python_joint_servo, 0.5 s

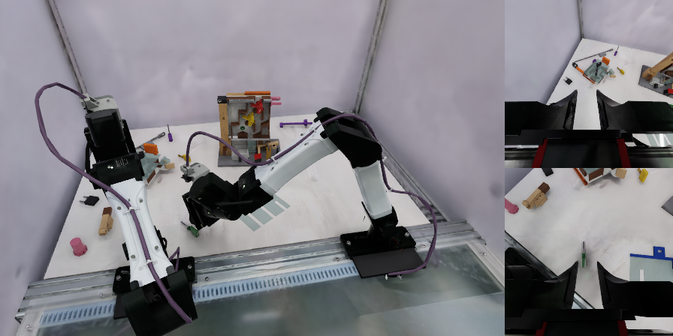R joints 86 116 74 1 39 31, 131 187 80, 67 53 -51, 61 -79 -3, 38. L joints 18 23 43 -34 0 0, 204 370 273, 92 30 -25, 31 -95 0, 39. Camera -472 137 727, 76 -14 -63, -17 -98 0
right.servo_j([1.501, 2.019, 1.288, 0.011, 0.684, 0.538])
right.gripper.move(0.038)
left.servo_j([0.308, 0.395, 0.742, -0.598, 0.001, -0.005])
left.gripper.move(0.039)

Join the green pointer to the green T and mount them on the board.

right.servo_j([1.539, 2.053, 1.286, 0.031, 0.722, 0.554])
right.gripper.move(0.039)
left.servo_j([0.307, 0.396, 0.742, -0.600, 0.001, -0.005])
